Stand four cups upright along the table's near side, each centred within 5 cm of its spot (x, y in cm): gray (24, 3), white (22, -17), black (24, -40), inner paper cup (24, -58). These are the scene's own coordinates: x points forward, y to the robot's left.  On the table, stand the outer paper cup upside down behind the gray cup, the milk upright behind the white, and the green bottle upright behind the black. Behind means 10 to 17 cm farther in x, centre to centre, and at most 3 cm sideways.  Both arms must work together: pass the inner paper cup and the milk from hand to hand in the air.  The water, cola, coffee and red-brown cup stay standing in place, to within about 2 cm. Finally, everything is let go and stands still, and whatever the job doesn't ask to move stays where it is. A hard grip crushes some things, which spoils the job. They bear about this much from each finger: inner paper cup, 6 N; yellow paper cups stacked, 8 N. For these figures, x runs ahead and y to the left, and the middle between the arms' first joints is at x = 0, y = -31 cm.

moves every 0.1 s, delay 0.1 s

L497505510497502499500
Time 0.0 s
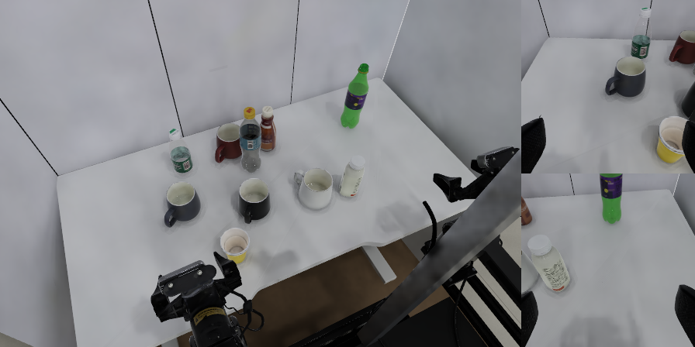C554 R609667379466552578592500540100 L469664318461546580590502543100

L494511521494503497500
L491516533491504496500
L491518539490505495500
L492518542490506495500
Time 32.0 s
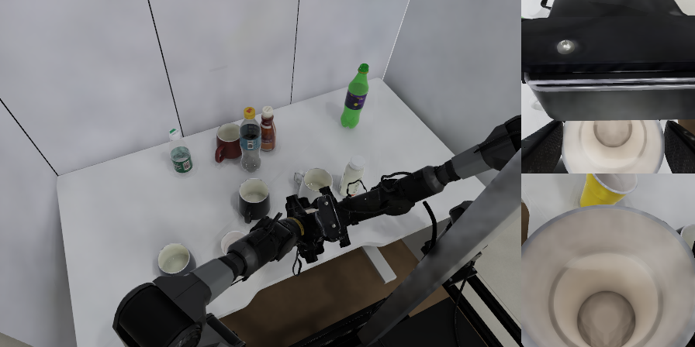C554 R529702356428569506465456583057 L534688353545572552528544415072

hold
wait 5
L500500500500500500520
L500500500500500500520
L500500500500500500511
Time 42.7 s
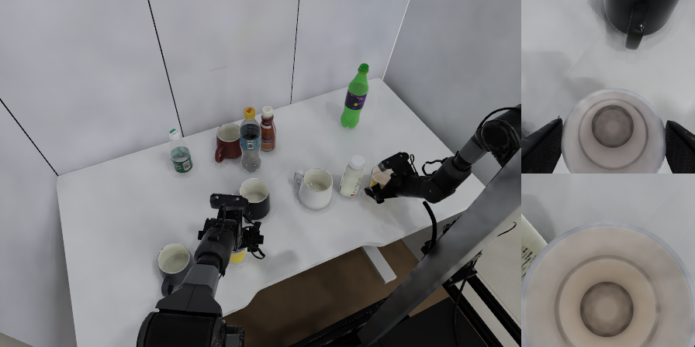C554 R585724407467578554585499553084 L487705352503591541600501491073

R502492497 L503493502502499498500
R504484494 L506487503505498497500
R508470487 L517478508511500494500
R511461481 L526473512515501492500
R512459478500497499500 L532471518518502489500
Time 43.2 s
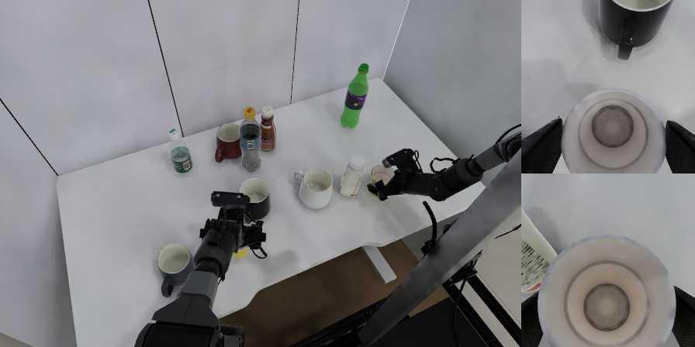C554 R587715404467576555585499552084 L491699353507587548599498490073

R509461479502495498500 L534471523520502488500
R499469485507489498500 L533471525521502487500
R491475489512485497500 L533471526520501486500
R491484496510488498500 L522480517514501490500
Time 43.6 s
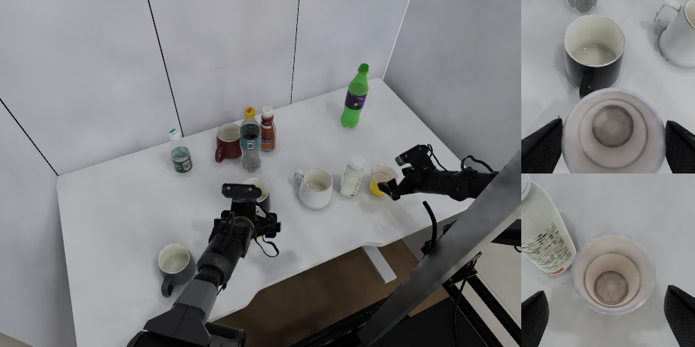C554 R588704398462573556581497559084 L501690361519573566598488486073

R486486495511486498500 L522482517513501490500
R482487494512483497500 L525481519514501489500
R476484492514480498500 L530479522517502487500
R473483492515479498500 L532479523518502486500
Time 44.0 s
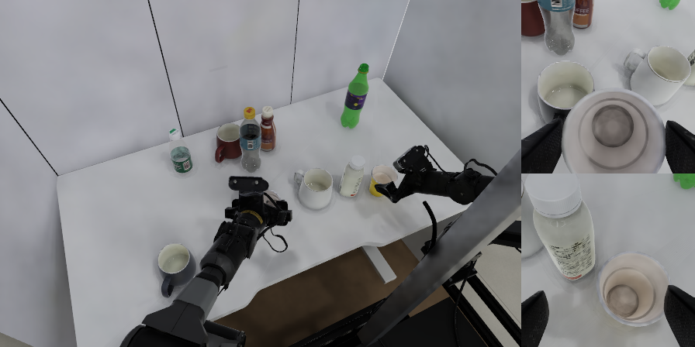C554 R582701395453569556569489571084 L509682367527559576596480481073

R471483491515478499500 L531480522518502485500
R470482490516478499500 L529481522518502485500
R468481490516479500500 L519488514512502490500
R467481490516479500500 L511495506506502495500
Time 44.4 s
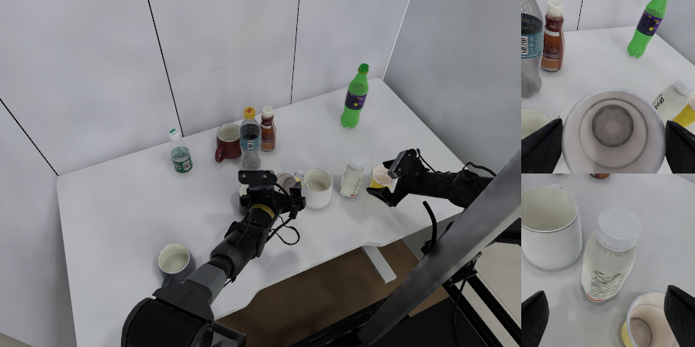C554 R573696391440560553551478583084 L518675375536538585592469475073

R465480489516479501500 L506501501502502499500
R464478489516480502500 L504504499
R462478489516481503500 L504504499
R461478489517481503500 L504503499
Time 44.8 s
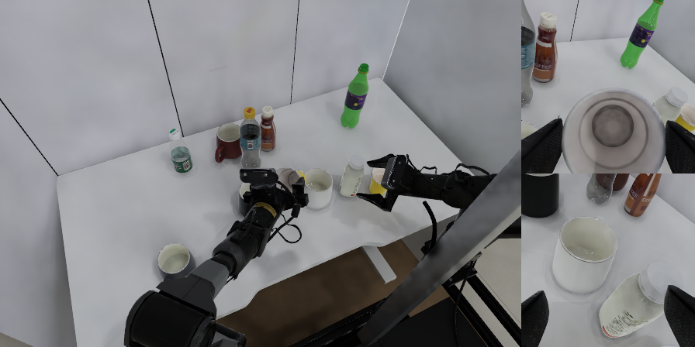C554 R561692385427552545528463589084 L518675375537537585591469474073

R459478488517482503500 L503503499
R458477487517482503500 L501502499
R470482492512488503500
R472484492511489503500
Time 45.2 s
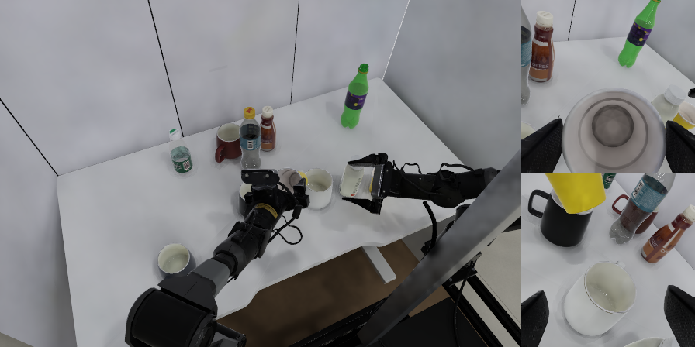C554 R551687381419545538514451586084 L519676375538537585591469473073

R471486491511489502500
R470485490513488502500
R473485490512489502500
R478487492509491502500
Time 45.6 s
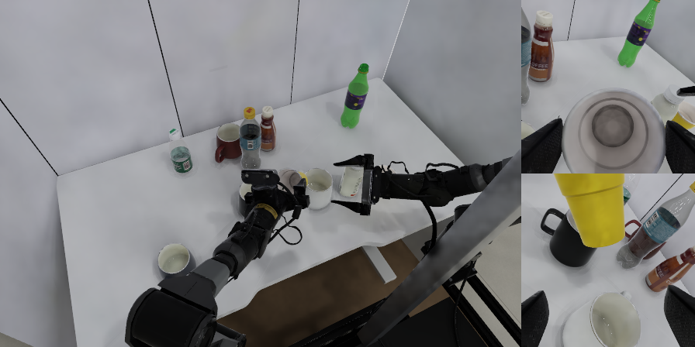C554 R542686378415541532503443582084 L519676375538537585591469473073

R481488493508493501500
R485490494507494501500
R487490495506495501500
R489491497505496501500
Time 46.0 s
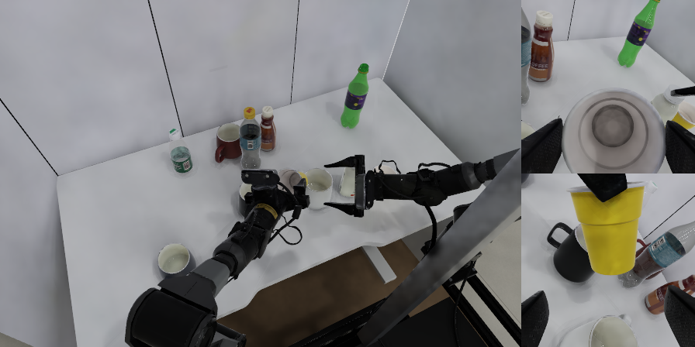C554 R539685375413540529498438579084 L519676375538537585591469473073

R489491497505496502500
R489492497505496502500
R489492497505496501500
R491492498504497501500
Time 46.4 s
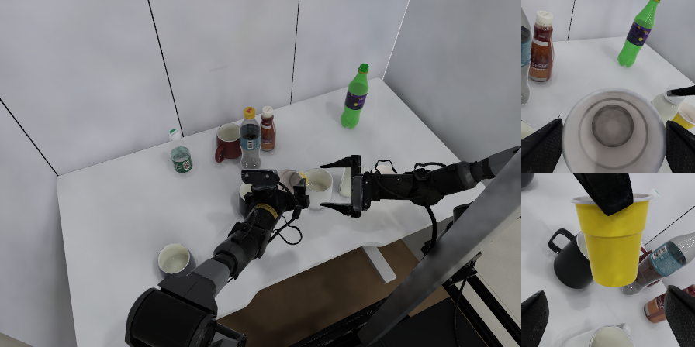C554 R536684375412539528496436577084 L519676375538537585591469473073

R494492499503498501500
R496495499
R497496499
R498496500
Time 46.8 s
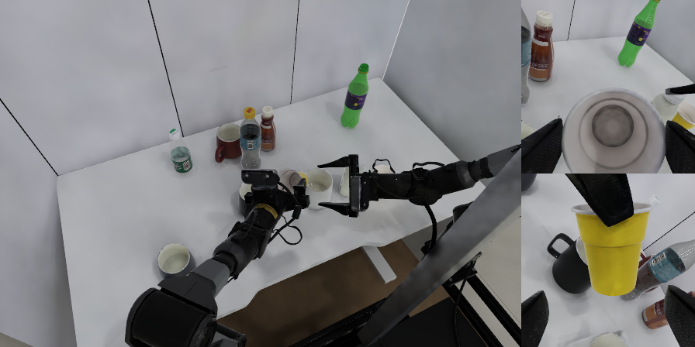C554 R535683374412538527495435576084 L519676375538537585591469473073

R498496500
R498496500
R499497500
hold
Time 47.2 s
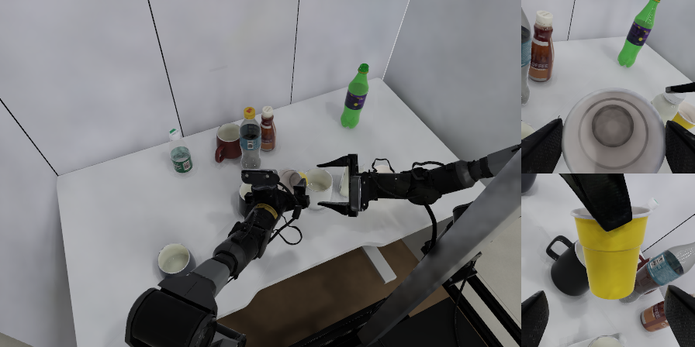C554 R535682374411537527495434575084 L519676375538537585591469473073

hold
hold
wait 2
R496499501
R491500503
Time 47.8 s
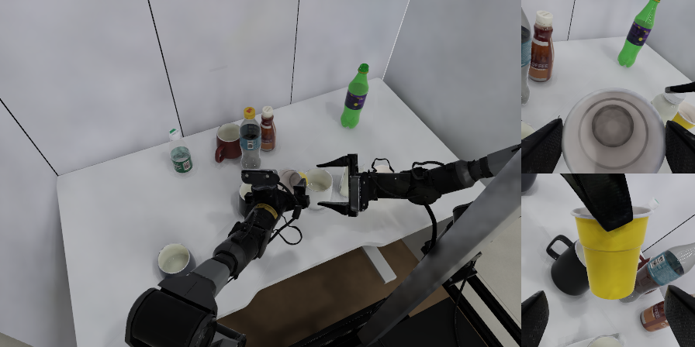C554 R534682374411538527495434575084 L519676375538537585591469473073

R483502506
R476504508
R474505509
R477505508
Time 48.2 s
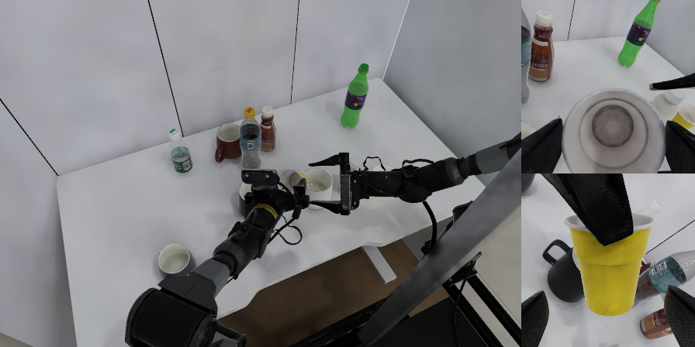C554 R527683376411538526494434575084 L519676375538537585591469473073

R481506507
R488504505
R490504504
R491503504
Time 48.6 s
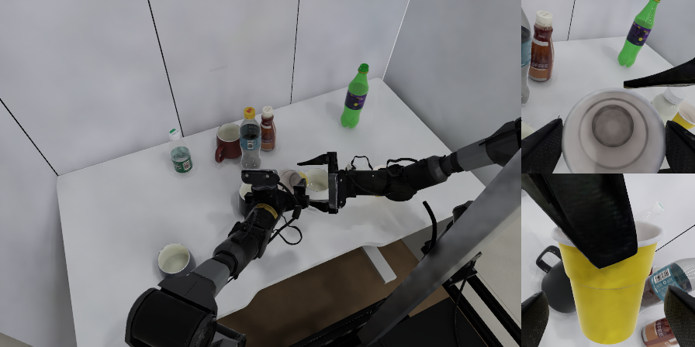C554 R523685377411538526494434575084 L519676375538537585591469473073

R490503504
R491503505
R491504505
R491504505
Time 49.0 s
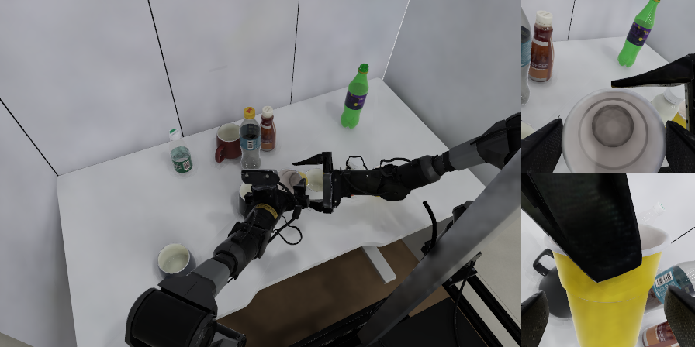C554 R520686378411538526494434575084 L519676375538537585591469473073

R493503504
R495501503
R498501502
R499501502
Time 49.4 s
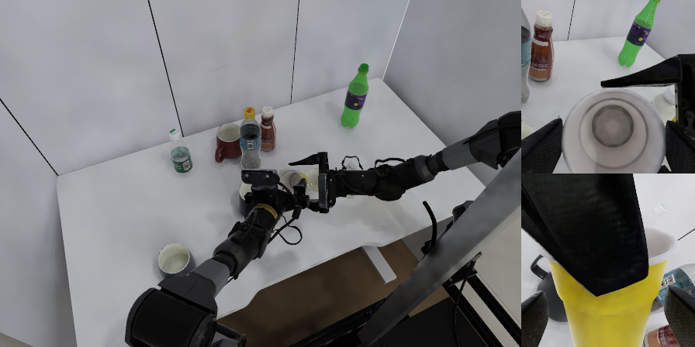C554 R519686378411538526494434575084 L519676375538537585591469473073

R499501502
R499501502
hold
R500500501500500501474
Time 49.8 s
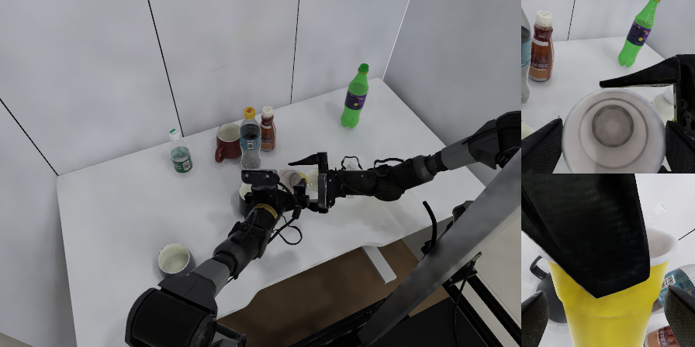C554 R518687379411538526494434575084 L519676375538537585591469473073

R500500500500500501474
R500500500499500500486
hold
hold
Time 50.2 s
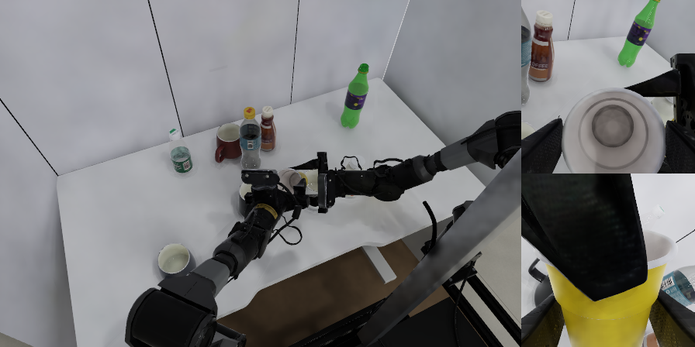C554 R518686378411537526495434575060 L519676375538537585591469473073

hold
hold
hold
hold
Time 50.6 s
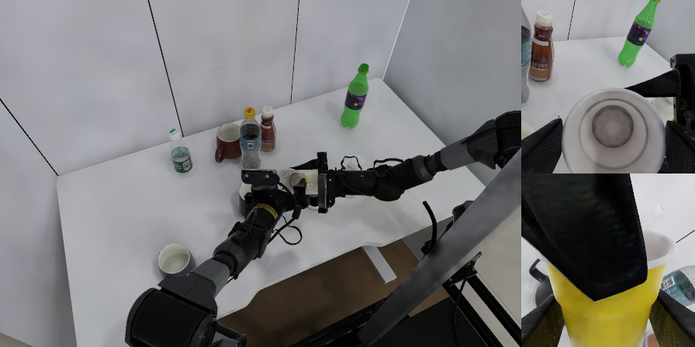C554 R518686378411537526495434575059 L519676375538537585591469473073

hold
L500500500500500500520
L500500500500500499520
L500500500500500499511
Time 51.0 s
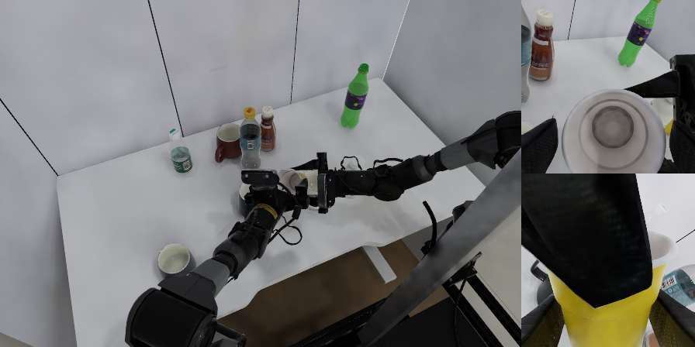C554 R518687378411538526494435576059 L519676375538537585591469473091

hold
hold
hold
L498498496
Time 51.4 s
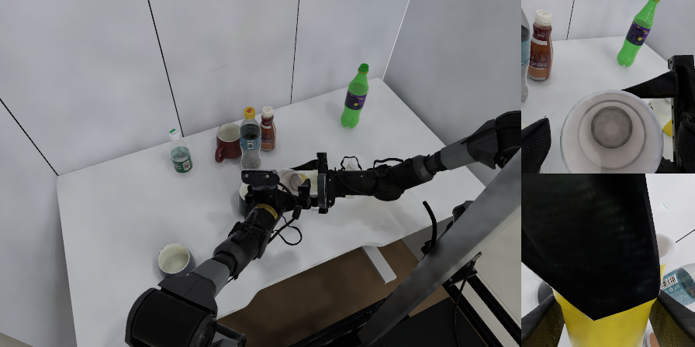C554 R518687378411538526494435576059 L519676375538537585591468473092

L496497492
L492492482
L487489473
L485488467
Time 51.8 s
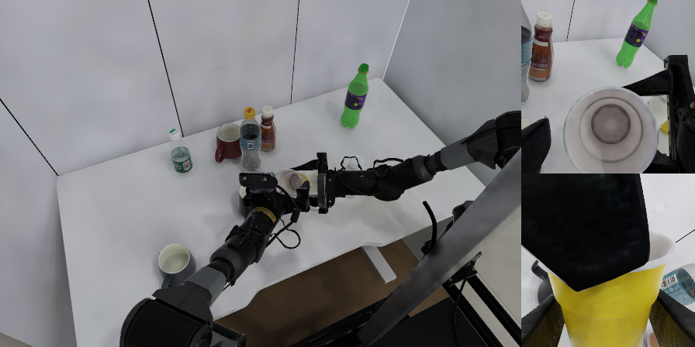C554 R518687378411538526494435576059 L517673370538535585591468473092

L485490468
L489494477
R500499500483507506500 L494499487499500502500
R500499500465513511500 L497502494500500502500
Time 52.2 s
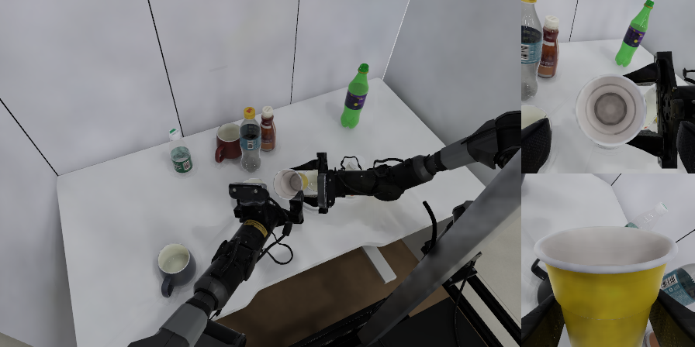C554 R518687378411538526495437577059 L514670363538535585591468473092

R500500500451518515500 L498504498503501504500
R501501500445519515500 L498505499505501505500
R501502500444520515500 L499505500508502505500
R501503499444520515500 L499506501510502506500
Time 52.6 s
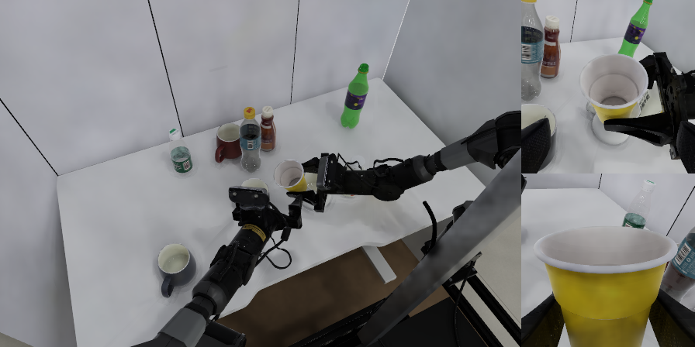C554 R517684379411537525522489597059 L513672362538533586592474470092

R501503499444519515500 L499506501510502507494
R501503499444519515500 L499507502511502508494
R501503499444520515500 L499506502510502507493
R501503498445519515500 L500506502510502507495
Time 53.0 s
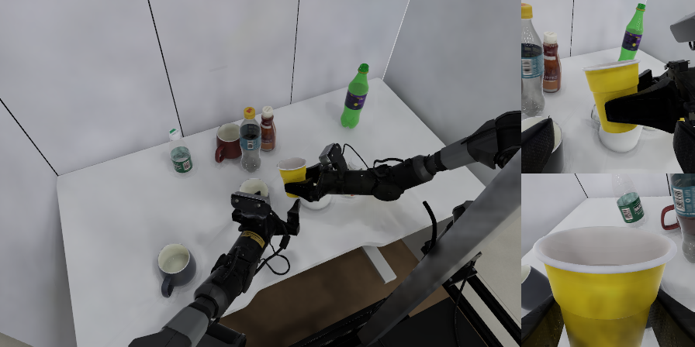C554 R517683381410537523540551576059 L513674362538526589592484465085

R501502498445519515500 L500506502510502507494
R501502498444519515500 L500507501511502508500
R501503498444519515500 L500507501511502509495
R501502498445519515500 L501506501511502509500
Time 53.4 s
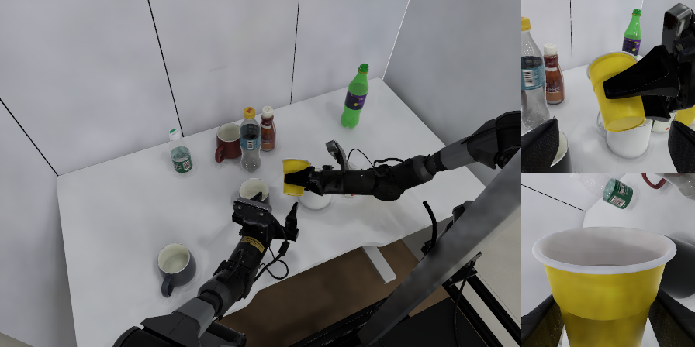C554 R518683383409535522540589522059 L513677362539520590592495462078

R500502498445519515500 L501506501511502509500
R500502498445519515500 L501505501512501508500
R500502498462513510500 L500503501508501505500
R500502498480507505500 L499500501505500503500
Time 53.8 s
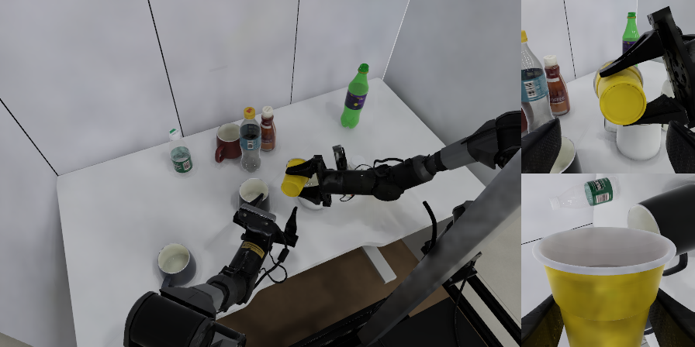C554 R519684384408533523523589462059 L513679363539513591591508460076

R500502498493502501500
R500502498
R500502497 L499502500
R500502498 L499502500
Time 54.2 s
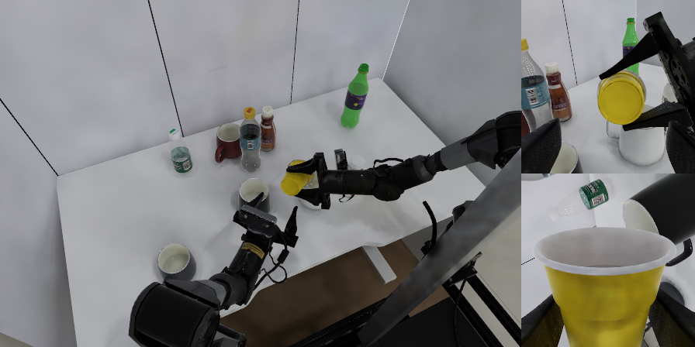C554 R519684384409533523521587456059 L513679363539512591591509460076

R500501498
R500501498
hold
hold
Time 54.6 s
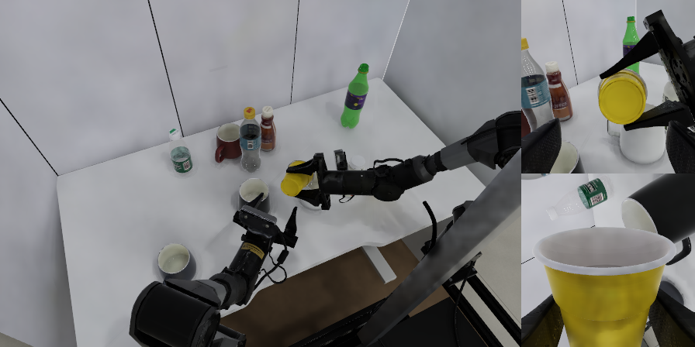C554 R519684383409534522521587456059 L513679363539512591591509460076

hold
hold
hold
L503500502
L506501504
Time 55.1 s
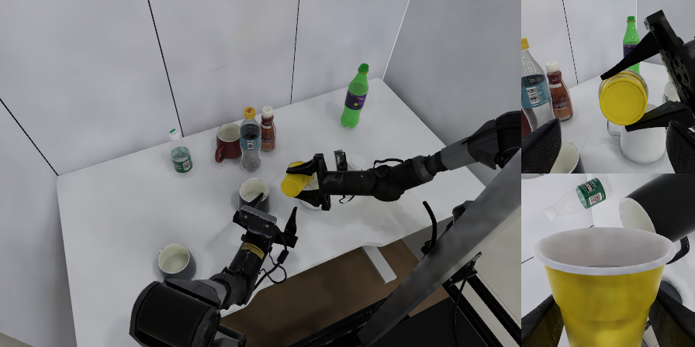C554 R519684383409534522522587456059 L513680363539513591591510460076

L510500511500502500500
L515498517501503499500
L515496521
L514496520
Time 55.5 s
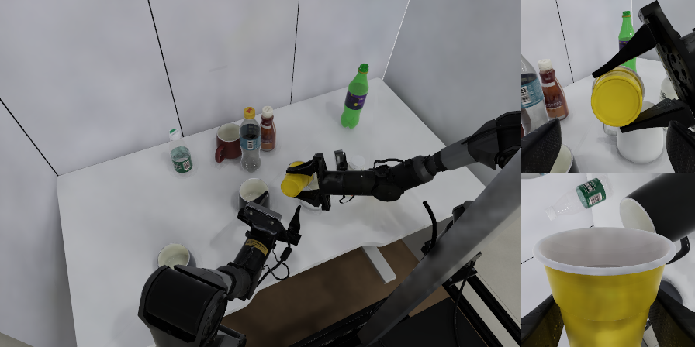C554 R519684383409534522521587456059 L517681367541514590590511457076

L510497517
L507497512
L506496510
L506496509
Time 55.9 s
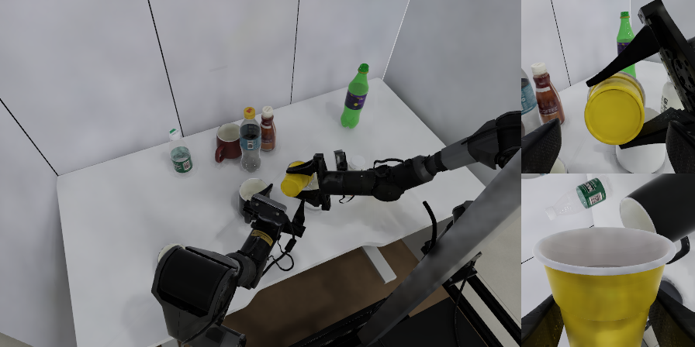C554 R519684383409534522521587456059 L519682371541514590590511457076

L506496510
L506496510
L506496510
L506496510
